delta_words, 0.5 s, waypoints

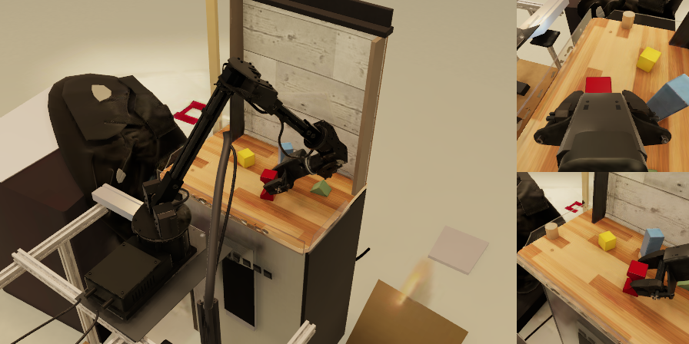R 33 755 918, -73 62 28, 35 -2 94, 46. Camera 798, 0 62 78, 100 0 0

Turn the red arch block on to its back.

R left 8 up 27 near 1 tipnear 13 tipright 32 open 1
